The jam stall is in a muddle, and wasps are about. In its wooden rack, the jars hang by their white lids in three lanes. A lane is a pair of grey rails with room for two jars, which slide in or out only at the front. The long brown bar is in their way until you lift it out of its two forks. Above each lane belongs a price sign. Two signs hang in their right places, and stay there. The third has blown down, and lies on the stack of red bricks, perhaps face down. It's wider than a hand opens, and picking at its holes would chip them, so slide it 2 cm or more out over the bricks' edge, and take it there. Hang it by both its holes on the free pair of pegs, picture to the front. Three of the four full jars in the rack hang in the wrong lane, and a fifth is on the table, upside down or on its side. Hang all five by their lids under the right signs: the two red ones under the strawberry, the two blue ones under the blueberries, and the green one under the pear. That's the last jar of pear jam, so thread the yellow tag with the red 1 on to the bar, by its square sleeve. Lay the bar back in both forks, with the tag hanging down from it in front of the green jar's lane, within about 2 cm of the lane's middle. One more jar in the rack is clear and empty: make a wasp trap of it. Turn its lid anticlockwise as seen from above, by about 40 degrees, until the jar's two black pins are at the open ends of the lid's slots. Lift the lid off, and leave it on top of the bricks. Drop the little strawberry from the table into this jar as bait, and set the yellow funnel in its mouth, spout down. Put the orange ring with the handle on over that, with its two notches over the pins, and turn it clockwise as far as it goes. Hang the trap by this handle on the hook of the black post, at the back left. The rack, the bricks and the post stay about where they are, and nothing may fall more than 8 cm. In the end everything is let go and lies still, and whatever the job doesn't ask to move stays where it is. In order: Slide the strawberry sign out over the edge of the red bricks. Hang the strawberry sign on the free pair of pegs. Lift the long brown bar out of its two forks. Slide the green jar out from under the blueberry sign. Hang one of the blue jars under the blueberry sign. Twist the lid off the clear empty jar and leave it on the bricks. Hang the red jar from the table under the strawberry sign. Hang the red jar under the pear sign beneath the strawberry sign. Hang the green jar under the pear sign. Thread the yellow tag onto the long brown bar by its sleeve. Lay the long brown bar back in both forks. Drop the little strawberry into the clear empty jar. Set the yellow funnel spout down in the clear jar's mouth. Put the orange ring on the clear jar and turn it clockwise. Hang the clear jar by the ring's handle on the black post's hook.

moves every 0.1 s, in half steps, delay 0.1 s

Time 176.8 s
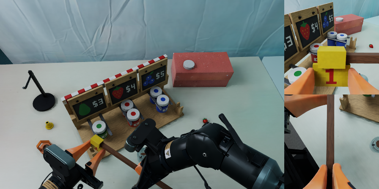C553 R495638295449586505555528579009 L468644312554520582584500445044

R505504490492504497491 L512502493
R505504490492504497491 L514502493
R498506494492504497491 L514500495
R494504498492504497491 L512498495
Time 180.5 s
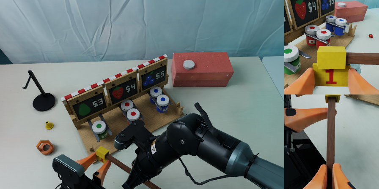C553 R492643293457590493558534574009 L471652306549530582587492451043

R464486536513504511492 L554468475508522495490
R464486536511504513492 L554468475508520495490
R464486536513504513492 L554468475510522495490
R464486536513504511492 L554468475510522495490
R457488539513504513492 L552472475506520492490
R453488543513504513492 L552476473503520490490
R453488543513504513492 L552476471503522490490
R451486547513504513492 L552480471501522488490
R447486549513504513492 L552480471501522488490
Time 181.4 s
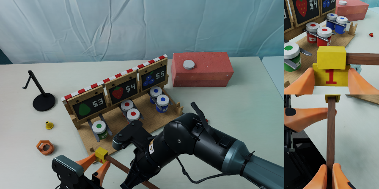C553 R491643293458590491558534574009 L470653306548532582587491452044

R449484549515506515492 L554478471501522488490
R447484553517506515492 L558476472505524492490
R444484555517506515492 L560474472506524492490
R444482555517506517492 L560472472508524495490
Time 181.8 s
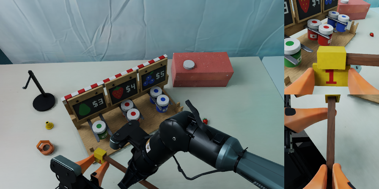C553 R490644293459591490558534574009 L469654306548533581588487454044

R444482557519506517492 L562468470508526495490
R440480560519508517492 L564466470510526495490
R440480560519508517492 L564466470510526495490
R442478558521508519492 L566464470510526495490
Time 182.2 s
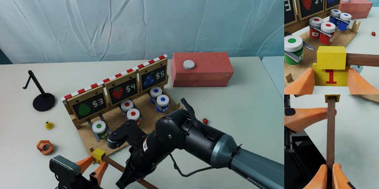C553 R489645294461591488558534574009 L468655306547534581588486455044

R444478557521508519492 L568462470512528495490
R446478557521510519492 L570462470512528495490
R446478557521510521492 L570462470512528495490
R446476557521510521492 L570462470512528495490
R446476557521510521492 L570462470512528495490
R446478557521510521492 L570462470512528495490
R446478557521510521492 L570462470512528495490
R442478560521510521492 L566466470510528495490
R438478562521510521492 L562472470506526492490
R436478564521510521492 L560474470506526492490
R434478566521510521492 L558476470505526492490
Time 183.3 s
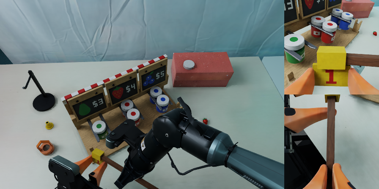C553 R488645294462591488557534574009 L468655306546535582589485456044

R432478568521510521492 L556478470503524492490
R432476568521510521492 L558478470503524492490
R429476570523512523492 L562474470505526492490
R427474571523512523491 L564470470506526492490
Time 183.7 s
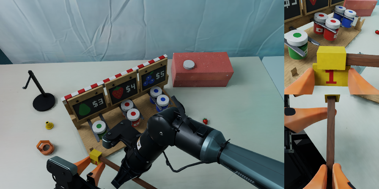C553 R487646294463592486557534575009 L466657306545536581589484458044

R429472572525512524492 L566470470508526493490
R427472573524512526492 L570466470508528493490
R425472575524514526492 L572464471510528493490
R425472575524514526492 L572464471510528493490
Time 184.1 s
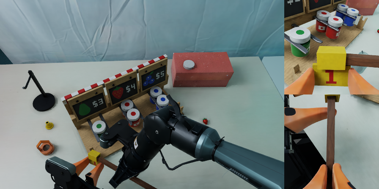C553 R485647295464592485556534575009 L465658306544538581590483459044

R429470576524516526492 L576462471510530493490
R431470574524516528492 L578460471512532493490
R433468574524516528492 L580460469512532493490
R433468572524516528491 L580460469512532493490
